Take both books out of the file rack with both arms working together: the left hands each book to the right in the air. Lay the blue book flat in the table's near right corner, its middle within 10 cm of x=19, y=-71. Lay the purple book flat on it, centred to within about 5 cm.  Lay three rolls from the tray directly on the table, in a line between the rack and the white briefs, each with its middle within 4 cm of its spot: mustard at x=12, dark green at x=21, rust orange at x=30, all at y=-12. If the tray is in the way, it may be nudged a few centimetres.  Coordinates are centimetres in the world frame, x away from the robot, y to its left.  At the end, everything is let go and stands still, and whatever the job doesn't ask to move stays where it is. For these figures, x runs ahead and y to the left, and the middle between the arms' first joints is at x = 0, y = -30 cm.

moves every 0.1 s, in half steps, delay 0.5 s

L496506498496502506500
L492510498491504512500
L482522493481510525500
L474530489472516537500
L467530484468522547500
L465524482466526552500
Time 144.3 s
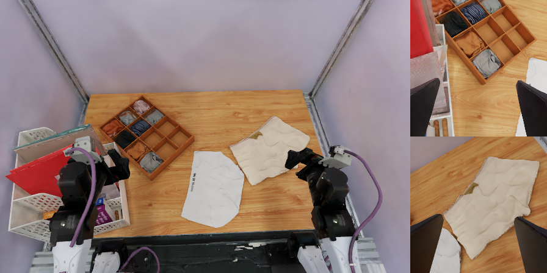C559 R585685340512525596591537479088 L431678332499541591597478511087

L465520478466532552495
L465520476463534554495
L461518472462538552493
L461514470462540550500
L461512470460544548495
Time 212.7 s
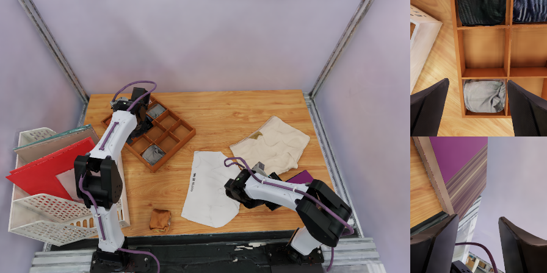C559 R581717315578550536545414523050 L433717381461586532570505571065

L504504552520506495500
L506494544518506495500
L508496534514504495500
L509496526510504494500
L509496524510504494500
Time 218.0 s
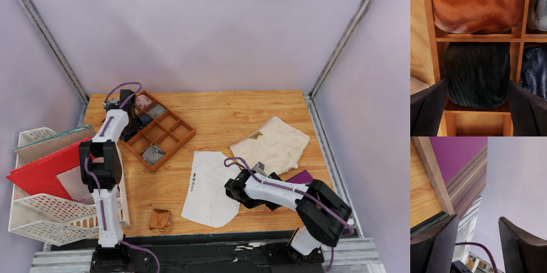C559 R581717315578550536545414524050 L419736395461586532568504573065

L498498496
L498498496
L498498496
hold
L498498496498500500484
L500498496498500500484
L500498498498500500487
L500498500500500500491
L500500502500500500491
L500498504502500500491
L500492506
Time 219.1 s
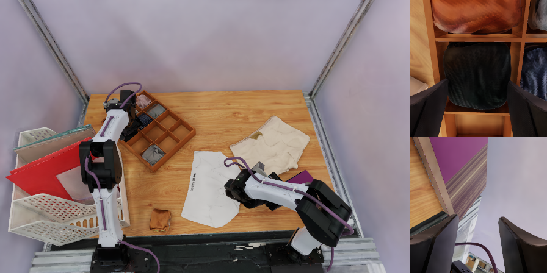C559 R581717315578550536545414524050 L419736395461586532568504573060

L500486506506500500490
L500468508510500500490
L499452512514500501490
L499426514520500501490
L499400516526500501490
L499364516534500500490
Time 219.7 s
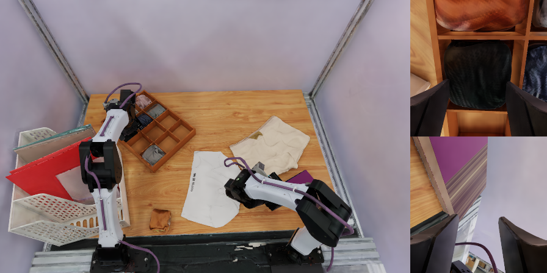C559 R581717315578550536545414524050 L419736394461587530568505573058

L499332516542498500490
L508312506544498500490
L516310495544500500490
L542330466536502500490
L561350443528502501490
L582388408516514503490
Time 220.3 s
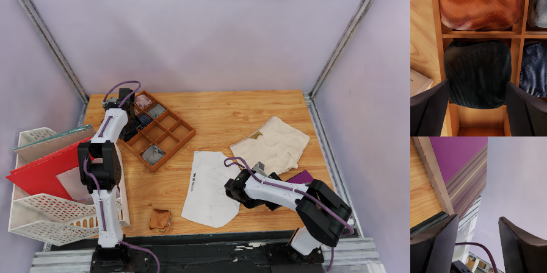C559 R581717315578550536545414524050 L419731395461586533568503573058

L594418384506526502490
L585450362498538504490
L575462357496546506490
L575470355496554506490
L581472358494560504490
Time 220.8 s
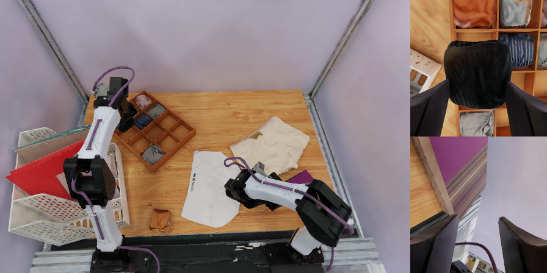C559 R581717315578550536545414524050 L425703389462578549571490570058

L582482364494560502490
L580494366492560502490
L572524377492552502490
L565546387492546502490
L557566401494538500490
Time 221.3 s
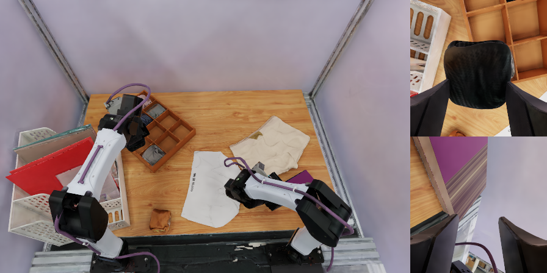C559 R581717315578550536545414524050 L440698360472582551587499549058

L554576412496532498490
L551578430502526494490
L553576446506520490490
L547576472513512487490
L543578490515506485490
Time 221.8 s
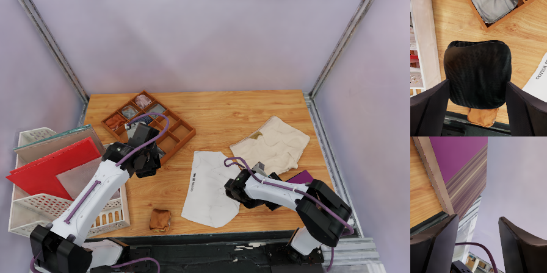C559 R581717315578550536545414524050 L452704335485586548598506519058

L536576506517500485490
L535572514519498485490
L535558518519496485490
L531550515519496485490
L525532517517496487490
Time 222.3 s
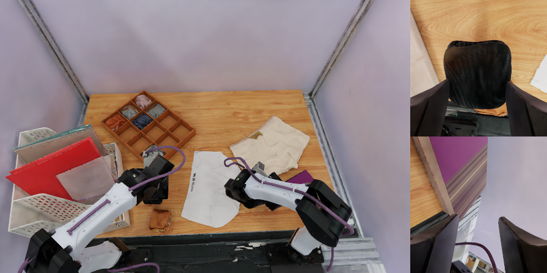C559 R581717315578550536545414524050 L457723319489590543599512502058

L523518517517496487490
L521504519517496489528
L517502517514498491528
L513500515512498493523
L511500513510498492500
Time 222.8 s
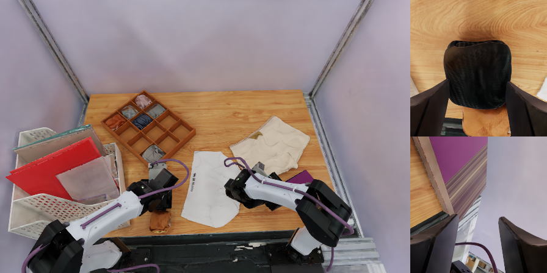C559 R581717315578550536545414524050 L459735317491590544600510502058

L510500510510498494500
L510500508510498494500
L508500508508498494500
L508496506506498494500
L506494506506498496500
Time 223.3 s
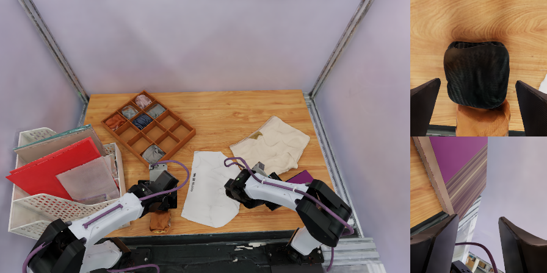C559 R581717315578550536545414524050 L460737318493588546600507503086

L504494504
L502496502
hold
hold
hold
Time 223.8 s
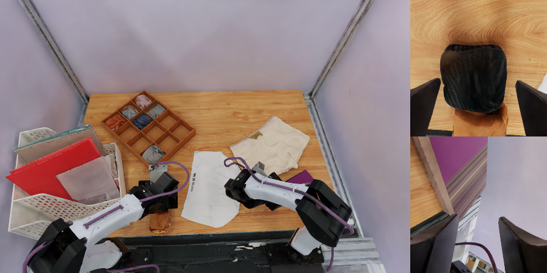C559 R581717315578550536545414524050 L461737319494587549600505504086

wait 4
L498488498
L498474500
L498442508
L499410520500498500500
L499396558506488498500
L490404584508482500500
L473430611508472504495
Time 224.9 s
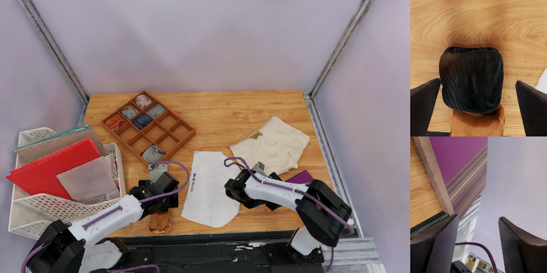C559 R581717315578550536545414524050 L461737320494586550600504504086

L466452629506468508495
L457464640508466510490
L451464648512466509494
L439466649516466509490
L433466651518464507494
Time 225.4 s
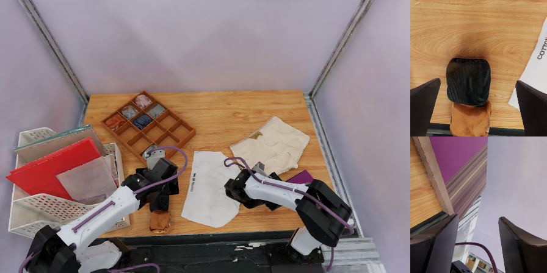C559 R581717315578550536545414524050 L462719331492583555599500514085

L421470650520466507491
L415474650520466507494
L401480644522466507500
L393484639520466509500
L384490629520466509500
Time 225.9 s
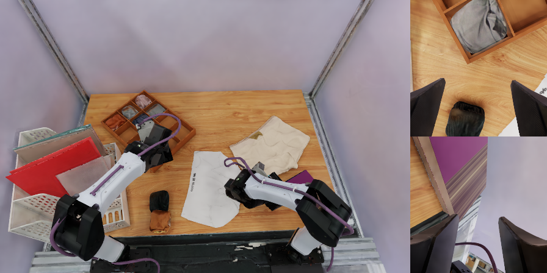C559 R581717315578550536545414524050 L453715358475580555592503538070

L376492622520466511500
L372502616518470511500
L371510612516472511500
L383528607514482509500
L393544599510488506500
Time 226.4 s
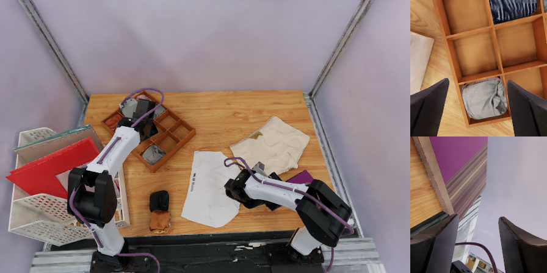C559 R581717315578550536545414524050 L435714383458574553580502560065

L420552580508496504500
L441550567506502502500
L466532548506506502500
L480514541508506500500
L492498536510506500500
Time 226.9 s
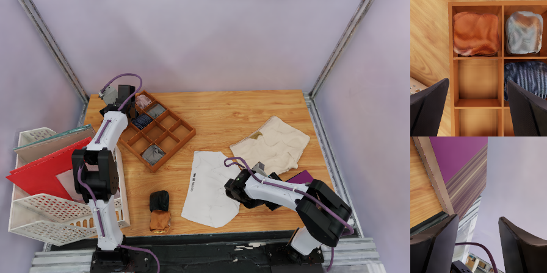C559 R581717315578550536545414524050 L414719400446568549568501573065

L496490534510506498500
L497492530508506498500
L497494526506506498500
L497496524506506498500
L497498522506506498500
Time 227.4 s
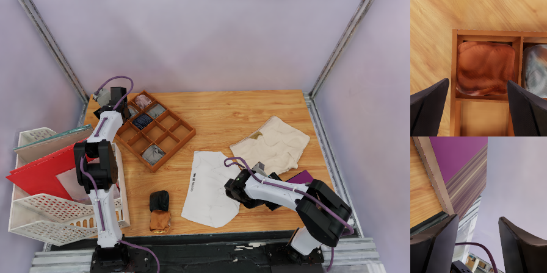C559 R581717315578550536545414524050 L403729406443568546566503575065

L499498520504504498500
L501498514
L500496508
hold
hold
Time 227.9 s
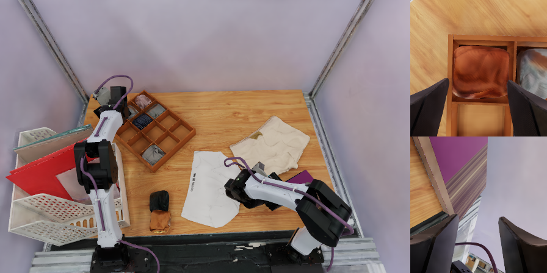C559 R581717315578550536545414524050 L404728409444567549567501574065

L498500496
L498500496
L498500496
L498500496
L498500496
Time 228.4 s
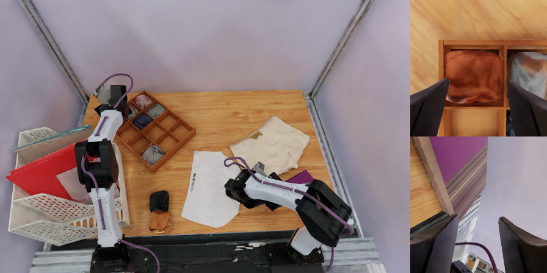C559 R581717315578550536545414524050 L404728411445566551568500573065

hold
hold
hold
L498504496
L496508494
L496512492
L496514490498500500500
L496512492
L498504496
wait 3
L502506498
L502510498498502500500
L502512498
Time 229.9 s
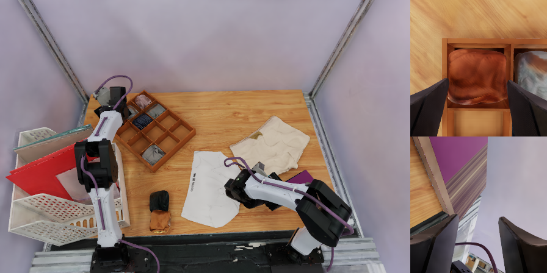C559 R581717315578550536545414524050 L403730410445567550568501574065

L502512500496502500500
L502518498
L502522498494502500500
L502528498492502500500
L502534496492502500500
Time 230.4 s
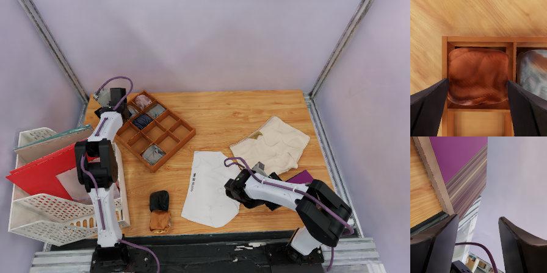C559 R581717315578550536545414524050 L403731409445567550568501574065

L502532496492500500500
L502532496492502500500
L502530496492500500500
L502528496492500500500
L502528496492500500500
L502526496494500500500
L502524496494500500500
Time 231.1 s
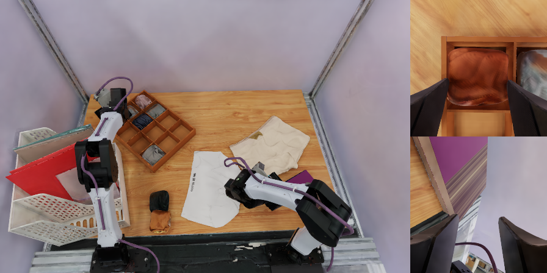C559 R581717315578550536545414524050 L403732409445567549568501574065

L502518496
L502516496
L502512494
L502510494
L500508492
L500508492
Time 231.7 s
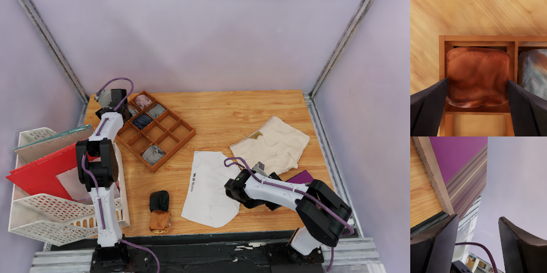C559 R581717315578550536545414524050 L403734409445568549568502574065

L500506492
L500506492
L500506492
L500506492
L500506492
L500506492
L500506492
L500506492
L500504494
L500504494
L500504494
L500504496
L500502496
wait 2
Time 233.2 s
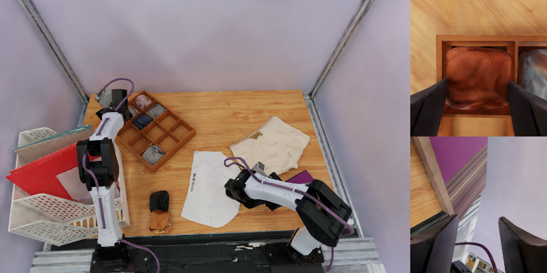C559 R581717315578550536545414524050 L403735410445568548568503573065

L500502498498500500484
L500502498500500500484
L500502500500500500487
L500500500500502500490
L500500500500502500491
L500500500500500500491
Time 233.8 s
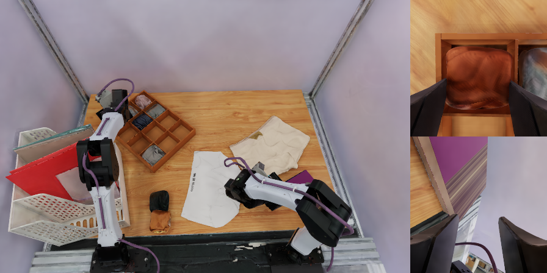C559 R581717315578550536545414524050 L403735409445569548568503573062

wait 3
L500494500
L500486502502500500490
L500468504506500500490
L500450506510500500490
L500420506516500501490
L500392508522500501490
L500356510530500501490
L497322516540500502490
L510292510546500504490
L524272501550500504490
L551286474544504504490
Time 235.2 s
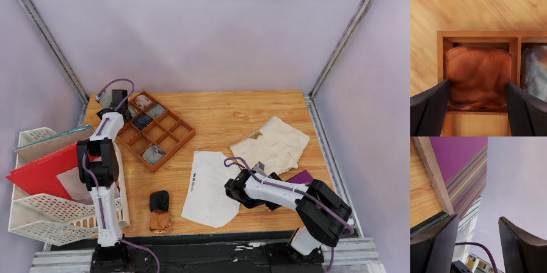C559 R581717315578550536545414524050 L404735408445569547568504573059

L574306451536506504490
L595346430530518503490
L606374419524528503490
L602400407520538503490
L600406411520546501490
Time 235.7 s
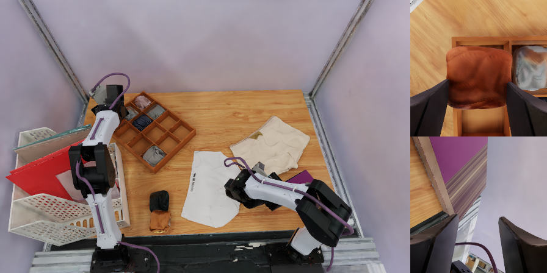C559 R581717315578550536545414524050 L405717403446566552568499573059

L606410415520552499490
L612414417520556497490
L614424421518556497490
L612438419516554497490
L601464429516548495490
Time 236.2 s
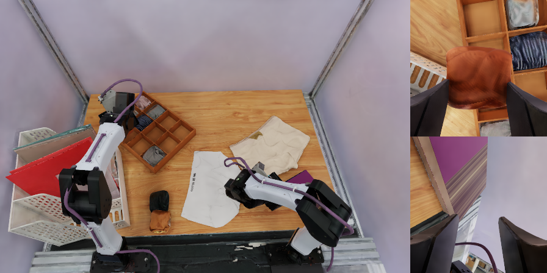C559 R581717315578550536545414524050 L424707380455568557581504559059

L595486436516542495490
L585508446516536493490
L584516458518532491490
L579518476523526487490
L578514492529522483490
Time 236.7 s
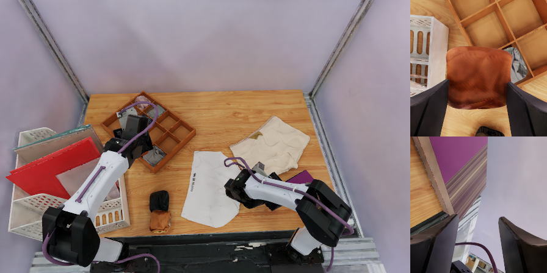C559 R581717315578550536545414524050 L443705357475572565596507529059

L569516515533512480490
L563518533535506478490
L556514549537500476490
L554516555537496476490
L550508554537496478490
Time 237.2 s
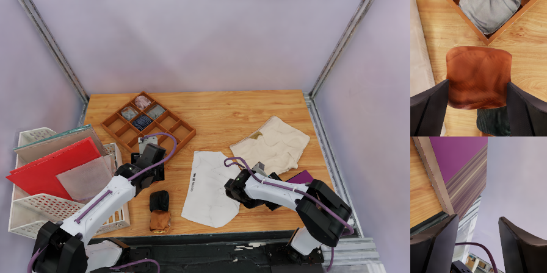C559 R581717315578550536545414524050 L453722338485578560599514506059

L548496552537494478490
L540494542529496479490
L535496530521498483490
L531494523515500485528
L527492517511500486528
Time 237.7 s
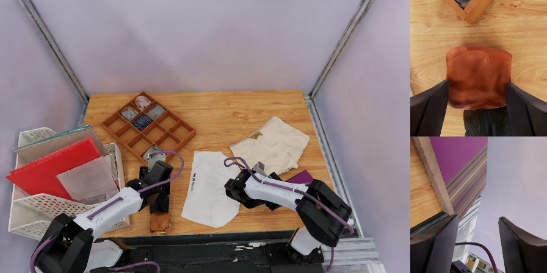C559 R581717315578550536545414524050 L456735334489578562599513502059

L527490515509502486522
L533472526515502485500
L538460536519500481500
L538460536519500483500
L536460538519500483500
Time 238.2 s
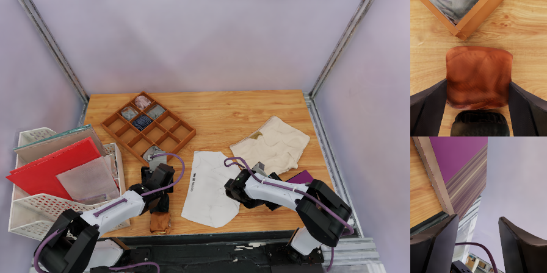C559 R581717315578550536545414524050 L457739337489573568599511505085

L532460538519500485500
L526462535517500487500
L521468527515500489500
L511480517510500492500
L504490506504500496500
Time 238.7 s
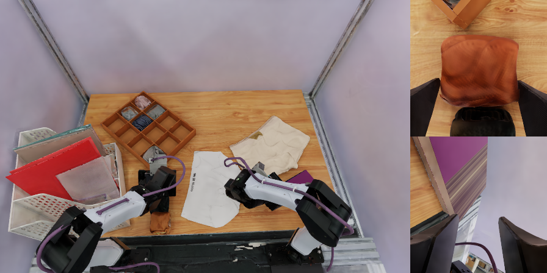C559 R581717315578550536545414524050 L458740335490574567599510504086

hold
L498502498
L496504498
L496504498
L496504498
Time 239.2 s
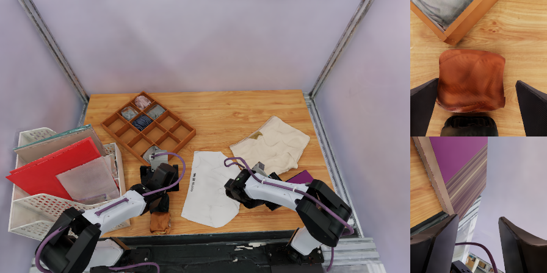C559 R581717315578550536545414524050 L462735340494569573600503505086

L496504498
L496502498
L496502498
L496504498
L498504498
L498492498
L498480498
L496450500
L496426502
L486402509
L475398513
L459404516494500508500
L451412516490502510500
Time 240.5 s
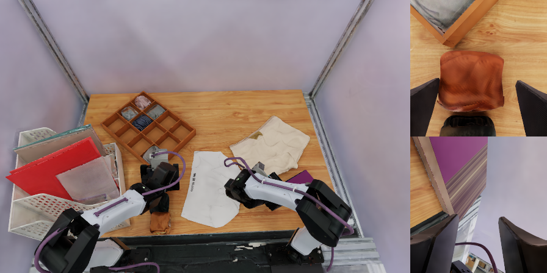C559 R581717315578550536545414524050 L462734340495569572600503504086

L458438508489504512500
L468458501490506510500
L482490489490508510500
L489504487490508508500
L494508490494506506500
